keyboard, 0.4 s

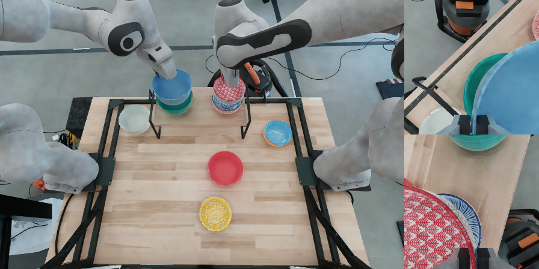R 80 652 563, 3 99 -12, -24 13 96, 6. L -176 624 558, 8 99 -10, 70 -13 -71, 5. Camera 920, -1 90 43, 100 2 0

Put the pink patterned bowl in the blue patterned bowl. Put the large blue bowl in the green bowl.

R> d1 f23 x6 L> a3 f29 s1 x5
